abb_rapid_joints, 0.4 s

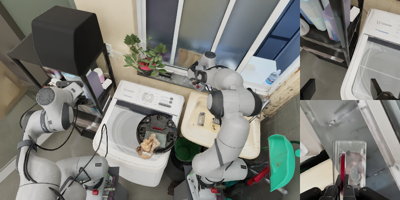R joints -7 25 3 -108 -4 139 -45, 662 -382 343, 11 -3 -99, 68 -73 10, 6. L joints 4 -63 6 -161 3 126 7, 350 389 593, 47 1 -88, 0 -100 -1, 88. Camera -171 9 1438, 53 -1 -85, -1 -100 1
T_ROB_R: MoveAbsJ [-6.7,24.8,2.8,-107.9,-3.6,138.9,-45.3], vmax, fine, tool0;
T_ROB_R: g_MoveTo 6.3;
T_ROB_L: MoveAbsJ [4.2,-63.2,6.1,-161.3,2.5,126.0,6.7], vmax, fine, tool0;
T_ROB_L: g_MoveTo 88.0;

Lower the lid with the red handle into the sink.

T_ROB_R: MoveAbsJ [-6.8,25.7,2.8,-106.8,-3.5,138.8,-46.0], vmax, fine, tool0;
T_ROB_R: g_MoveTo 0.0;
T_ROB_L: g_MoveTo 88.1;
